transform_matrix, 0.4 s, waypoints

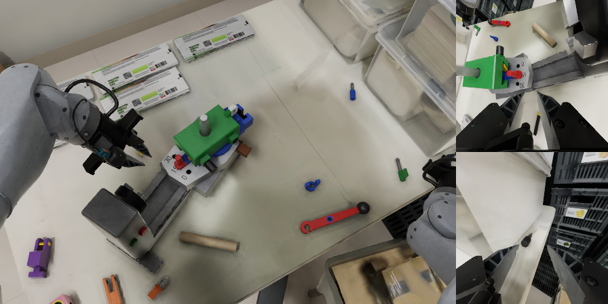R 201 -620 27, 35 -87 -36, -93 -38 0, 51. L 503 13 112, -19 -46 -87, -24 88 -41, 20. Camera 117 23 809, 41 -21 -89, -47 -89 0
right matrix: 0.140 -0.926 0.351 0.201 -0.330 -0.378 -0.865 -0.620 0.934 0.005 -0.358 0.027; gripper: 0.051
left matrix: -0.952 -0.238 -0.192 0.503 -0.127 0.879 -0.459 0.013 0.278 -0.412 -0.868 0.112; gripper: 0.020

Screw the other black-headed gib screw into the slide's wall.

right matrix: 0.130 -0.926 0.356 0.208 -0.323 -0.379 -0.867 -0.635 0.938 -0.002 -0.348 0.019; gripper: 0.053
left matrix: -0.952 -0.238 -0.190 0.503 -0.129 0.881 -0.455 0.012 0.276 -0.409 -0.870 0.112; gripper: 0.021
